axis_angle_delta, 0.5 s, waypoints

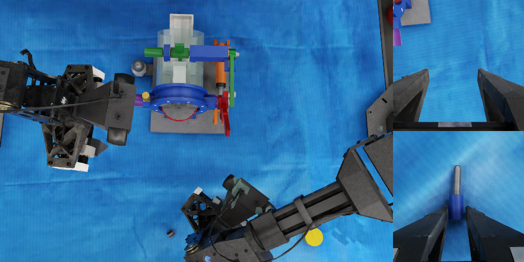R -156 -87 15, 39 -30 -87, -62 -78 -1, 12. L -39 132 192, -5 -33 -94, -99 10 2, 39. Camera -168 -2 809, 21 -2 -98, 1 -100 2

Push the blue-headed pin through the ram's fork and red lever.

right position: 0.7 -0.4 2.2; rotation: -0.59 -0.44 0.68 2.6; gripper: 0.0
left position: 0.0 0.0 0.0; gripper: 3.9
